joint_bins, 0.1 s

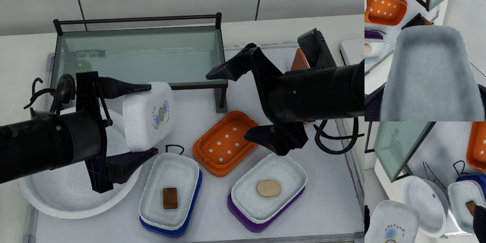R joints 25 85 -62 39 38 42, 331 -78 232, 40 60 -69, -51 -48 -71, 99. L joints -23 76 -46 -82 30 -33, 294 51 259, 47 -77 -43, 72 6 69, 77. Camera 2 7 729, 52 -2 -85, -5 -100 -1

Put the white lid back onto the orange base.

135 126 131 141 121 135 254 128 128 128 128 128 128 167
